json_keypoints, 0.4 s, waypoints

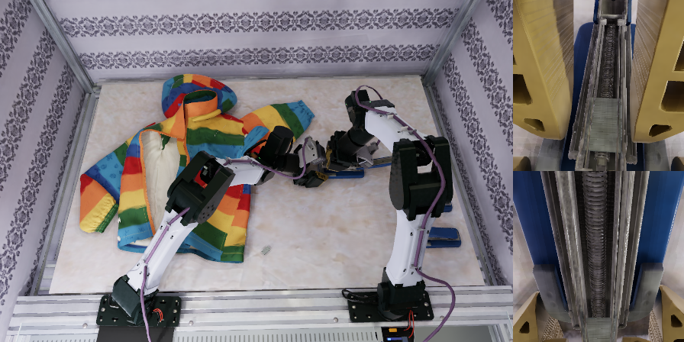R 391 -198 44, 0 38 -92, -100 2 1, 21. L 389 -184 11, 4 -93 -38, -100 -4 0, 59. Camera -150 8 953, 49 1 -87, -2 -100 -1
{"right": {"points": [390.7, -244.3, 154.7, 411.2, -198.6, 43.8, 370.7, -197.7, 44.1]}, "left": {"points": [384.6, -72.8, 56.4, 349.9, -185.6, 11.4, 429.1, -182.1, 11.2]}}

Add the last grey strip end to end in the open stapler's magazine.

{"right": {"points": [368.8, -255.0, 206.9, 381.9, -216.7, 92.2, 342.1, -223.0, 92.6]}, "left": {"points": [384.5, -71.9, 54.8, 354.5, -183.5, 8.9, 419.6, -181.5, 7.8]}}
